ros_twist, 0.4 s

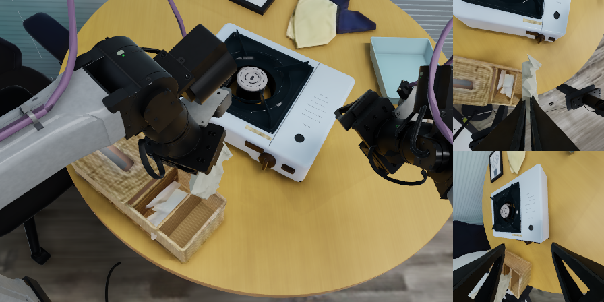R 365 -185 215, 58 33 -74, -33 -74 -58, 69. L 255 55 226, 18 -25 -95, -27 -94 20, 5. Camera -17 6 749, 49 2 -87, 15 -99 6

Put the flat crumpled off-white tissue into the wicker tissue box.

right_twist: {linear: {x: 0.000, y: 0.000, z: 0.000}, angular: {x: 0.00, y: 0.00, z: 0.00}}
right_gripper: {position: 0.070}
left_twist: {linear: {x: -0.032, y: 0.011, z: -0.001}, angular: {x: 0.17, y: 0.08, z: -0.22}}
left_gripper: {position: 0.000}
